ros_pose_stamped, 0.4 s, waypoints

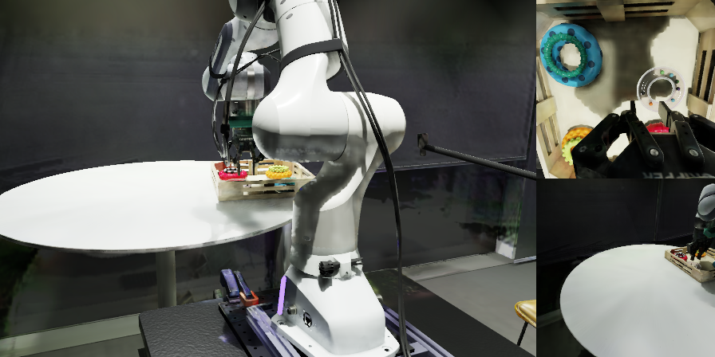R 659 -98 49, -3 1 -100, 24 97 0, 40. Camera -641 381 359, 89 -38 -23, -39 -92 0
pose: {position: {x: 0.6586, y: -0.0985, z: 0.0488}, orientation: {x: -0.119, y: -0.993, z: -0.001, w: 0.015}}
gripper: {position: 0.0399}

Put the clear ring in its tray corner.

pose: {position: {x: 0.6399, y: -0.0985, z: 0.0615}, orientation: {x: -0.106, y: -0.994, z: -0.002, w: 0.003}}
